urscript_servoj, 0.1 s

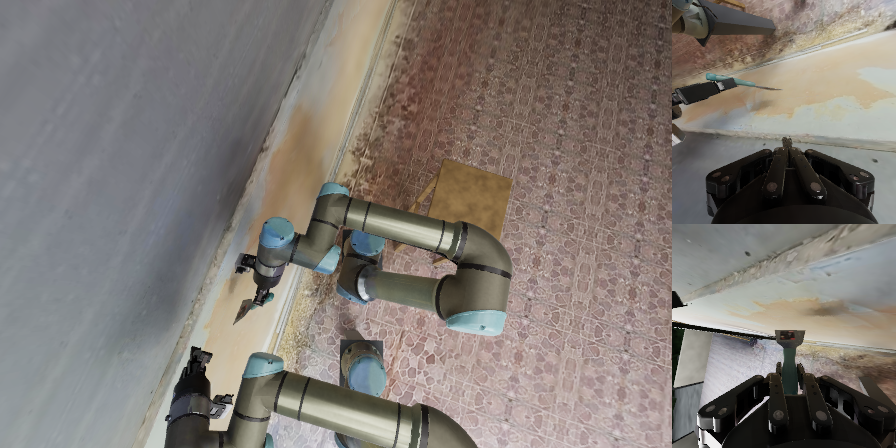R joints 75 -129 132 -104 -57 180, 323 -8 341, 28 48 -83, -12 -84 -53, 27. L joints 78 -109 114 -126 -116 10, 455 130 452, 36 -52 -78, 54 79 -28, 0. Camera 100 1 1302, 1 -25 -97, -100 -3 0
servoj([1.3075, -2.2465, 2.3109, -1.8108, -0.9993, 3.1459]) # right
rq_move(177) # right
servoj([1.3612, -1.9013, 1.9813, -2.1952, -2.0302, 0.1779]) # left
rq_move(255) # left

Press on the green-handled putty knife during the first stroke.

servoj([1.1619, -2.2655, 2.3453, -1.6364, -1.0985, 2.8062]) # right
rq_move(254) # right
